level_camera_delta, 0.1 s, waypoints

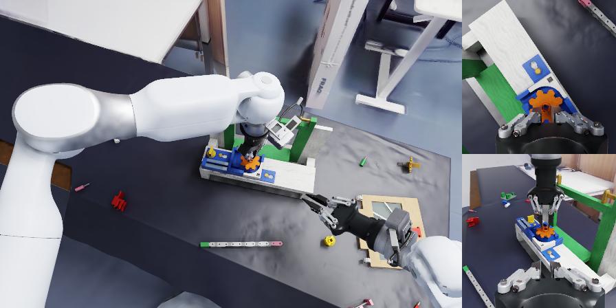R 193 703 221, -63 50 59, 69 0 73, 15. L 58 764 360, -1 100 1, -71 0 -70, 16. Camera 898, 0 90 44, 100 0 0

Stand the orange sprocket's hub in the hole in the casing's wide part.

R500500500499500500499 L501505500500500500484
